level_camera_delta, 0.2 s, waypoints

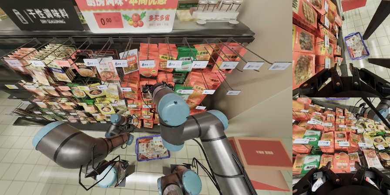R 38 402 360, -10 57 81, -100 -5 -8, 88. L -176 986 347, 26 95 19, -15 24 -96, 48. Camera 1854, -2 83 56, 100 2 0

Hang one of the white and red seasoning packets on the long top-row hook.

R422458521514496501500 L523610480479464485500
